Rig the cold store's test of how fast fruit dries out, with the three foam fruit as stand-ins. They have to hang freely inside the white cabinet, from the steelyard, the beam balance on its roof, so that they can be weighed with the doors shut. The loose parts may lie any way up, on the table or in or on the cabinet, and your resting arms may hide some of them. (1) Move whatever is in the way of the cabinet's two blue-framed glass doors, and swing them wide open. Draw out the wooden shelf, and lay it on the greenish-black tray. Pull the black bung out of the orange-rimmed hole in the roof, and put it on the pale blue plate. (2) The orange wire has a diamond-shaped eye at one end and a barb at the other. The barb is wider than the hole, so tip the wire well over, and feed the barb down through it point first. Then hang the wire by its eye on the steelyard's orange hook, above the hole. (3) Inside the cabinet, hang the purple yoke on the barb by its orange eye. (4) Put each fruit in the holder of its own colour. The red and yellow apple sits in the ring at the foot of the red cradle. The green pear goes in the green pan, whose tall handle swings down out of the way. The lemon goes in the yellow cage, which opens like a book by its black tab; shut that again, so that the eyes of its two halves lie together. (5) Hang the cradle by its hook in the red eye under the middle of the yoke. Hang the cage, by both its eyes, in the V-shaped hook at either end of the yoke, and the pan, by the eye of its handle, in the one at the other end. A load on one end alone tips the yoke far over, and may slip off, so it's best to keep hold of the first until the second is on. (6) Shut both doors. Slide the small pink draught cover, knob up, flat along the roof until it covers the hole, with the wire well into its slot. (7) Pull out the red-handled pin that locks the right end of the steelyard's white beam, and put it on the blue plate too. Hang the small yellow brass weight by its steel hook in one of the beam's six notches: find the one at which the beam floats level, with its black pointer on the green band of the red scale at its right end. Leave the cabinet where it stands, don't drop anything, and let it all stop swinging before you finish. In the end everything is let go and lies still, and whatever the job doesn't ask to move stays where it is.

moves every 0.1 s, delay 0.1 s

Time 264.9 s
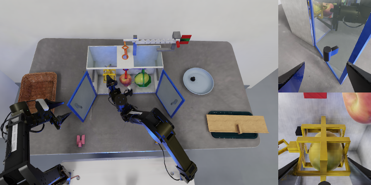C565 R473723374459501591501600499070 L428710324566552555565498424064

R497505499
R497505499
R497505499
R498503499
R498502499
R498501500
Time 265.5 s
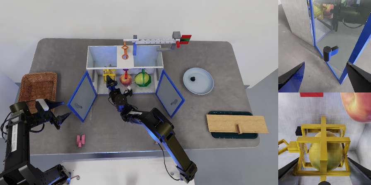C565 R473724374459502591501600499070 L428710324566552555565498424064

R498501500
R498501499
R499501499
R498501499
R498501499
R498501499
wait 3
R499501500500499500516
R500501500500499500516
R500500500500499500514
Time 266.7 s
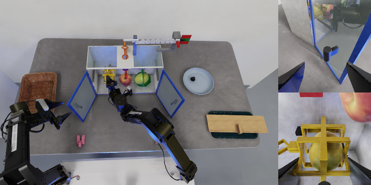C565 R473724374458502591501600499076 L428710324566552555565498424064

hold
hold
hold
hold
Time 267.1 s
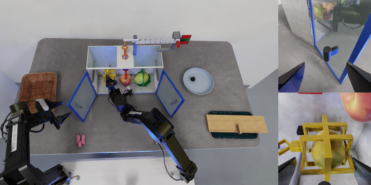C565 R473724374457502590501600499084 L428710324566552555565498424064

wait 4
R503502494
R506504488
R509501478
R511496471
R513494469
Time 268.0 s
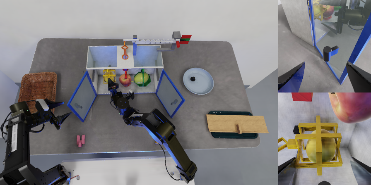C565 R476727368457504590503600497084 L428710324566552555565498424064

R514494470
R523493466503500497494
R532491461505499493494
R541487457506498489492
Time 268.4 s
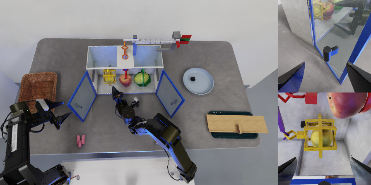C565 R484726355456504590505600499081 L428710324566552555565498424064

R544485454505497487495
R544484454503498485491
R545486454502500483493
R549490457500501481489
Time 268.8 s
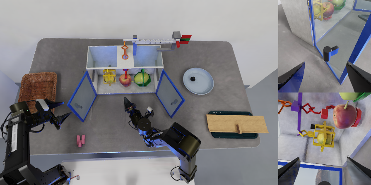C565 R502720338454506589521598504071 L428710324566552555565498424064

R553493461498502479492
R559496468497501478490
R562501474496501477493
R563506477495497474489
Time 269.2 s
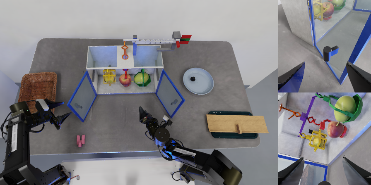C565 R524713325458516589542591504058 L428710324566552555565498424064

R562509477494493472492
R555511475493486469488
R548511472493481468491
R535504474496476471490
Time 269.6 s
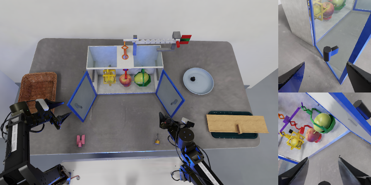C565 R549714319460533585569572504044 L428710324566552555565498424064

R527499477499472474494
R523494489505469478500
R522490499510468481500
R524493513516467483500
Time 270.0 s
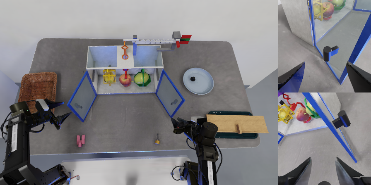C565 R562714314448548571583550526037 L428710324566552555565498424064

R527496523520468484500
R522498528520471485500
R515496529520474485500
R507494526517477487500
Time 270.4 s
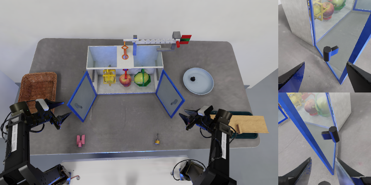C565 R571714324433547557573528562037 L428710324566552555565498424064

R502494524513480489500
R498493519510484492500
R497493515508487493500
R497494510505491495500
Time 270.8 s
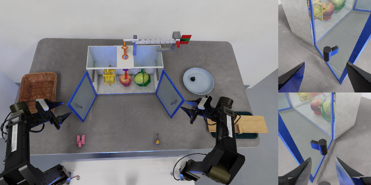C565 R573713333427548548559509581037 L428710324566552555565498424064

R497496507503493496500
R498498504501496498500
R498498502501497499500
R498498500
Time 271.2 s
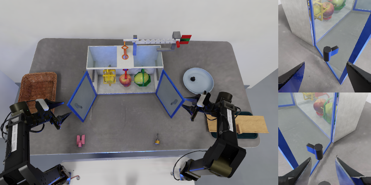C565 R572712336425549545552503585037 L428710324566552555565498424064

R498497500
R498497499
R498497499
R498498499
R498498500
R498497500
R498498500
R499498500
R499498500
R499497499
R499497499
R499497499
R490505502500493500500 L506506504500505500482
